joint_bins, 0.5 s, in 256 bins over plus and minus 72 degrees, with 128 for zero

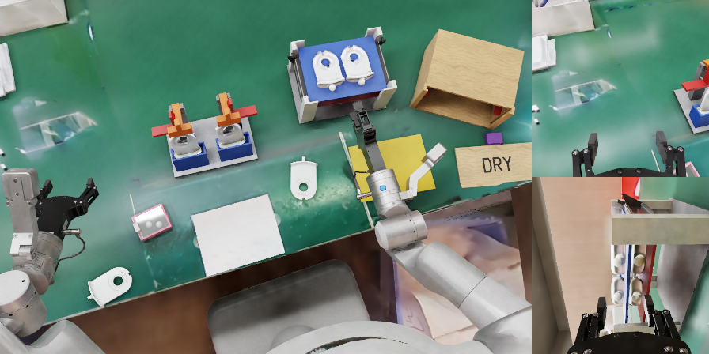R joints -18 27 -22 -96 116 -26 20, 450 -263 103, 100 -6 -5, -5 -6 -100, 45. L joints 1 10 -23 -115 23 53 -58, 468 317 186, 77 -23 -59, -28 -96 0, 71. Camera 173 37 1036, 22 -8 -97, -33 -94 0

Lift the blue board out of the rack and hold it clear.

130 117 127 135 128 123 137 166 128 128 128 128 128 128 128 255
